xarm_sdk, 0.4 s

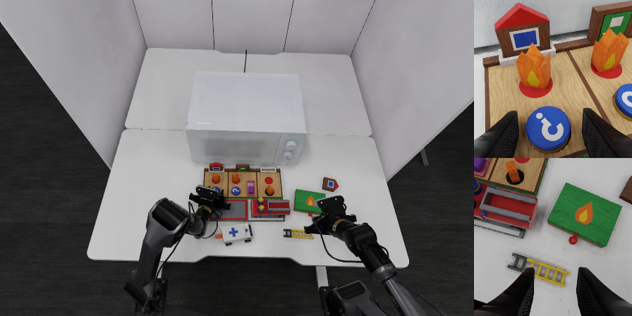R 226 -241 191, 51 15 -85, 27 -96 0, 34. L 386 122 33, 84 -21 -49, -25 -97 0, 50. Camera -93 47 1073, 52 -1 -85, 2 -100 2
right.set_servo_cartesian([226.1, -241.1, 191.1, -179.8, -32.3, 15.6])
right.set_gripper_position(290)
left.set_servo_cartesian([385.8, 121.6, 33.1, -179.6, -60.4, -14.6])
left.set_gripper_position(429)

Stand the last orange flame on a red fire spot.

right.set_servo_cartesian([303.9, -179.3, 150.1, -180.0, -31.7, 22.6])
right.set_gripper_position(292)
left.set_servo_cartesian([333.0, 157.2, 92.2, -186.5, -52.7, -10.2])
left.set_gripper_position(430)
